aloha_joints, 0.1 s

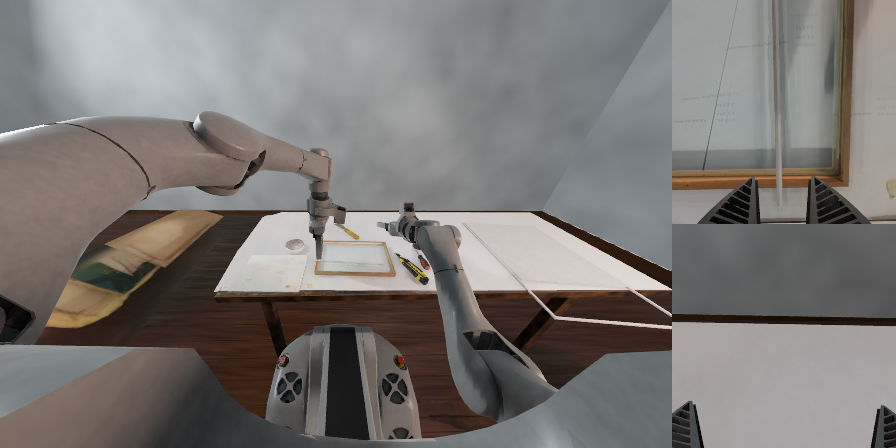R joints -67 0 0 -102 0 -55 1, 512 -232 111, 90 0 -43, 0 -100 0, 119. L joints -16 4 127 -48 -43 33 -70, 357 92 67, -1 4 -100, -100 2 1, 35. Base. Camera -243 23 547, 87 0 -50, 1 -100 0
[-0.272, 0.070, 2.222, -0.837, -0.744, 0.567, -1.218, 0.29, -1.174, -0.001, 0.006, -1.783, -0.004, -0.952, 0.010, 0.99, 0.000, 0.000, 0.000]

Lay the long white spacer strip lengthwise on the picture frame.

[-0.328, 0.106, 2.222, -0.915, -0.756, 0.591, -1.225, 0.30, -1.174, -0.001, 0.006, -1.783, -0.004, -0.952, 0.010, 0.99, 0.000, 0.000, 0.000]
